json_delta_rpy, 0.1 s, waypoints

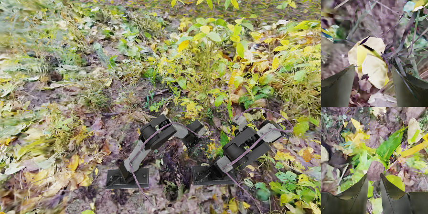R 164 -363 446, 47 43 -77, 67 -74 0, 16. L 203 -123 284, 12 -33 -94, -88 -48 5, 53. Camera -177 37 1361, 53 0 -85, -4 -100 -3

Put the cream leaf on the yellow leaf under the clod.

{"right": {"position": {"x": 0.1, "y": 0.9, "z": 0.6}, "rotation": {"roll": 0.1, "pitch": 0.0, "yaw": -0.1}, "grip": 0.17}, "left": {"position": {"x": -8.5, "y": 7.5, "z": 40.7}, "rotation": {"roll": -0.4, "pitch": -0.5, "yaw": -0.2}}}
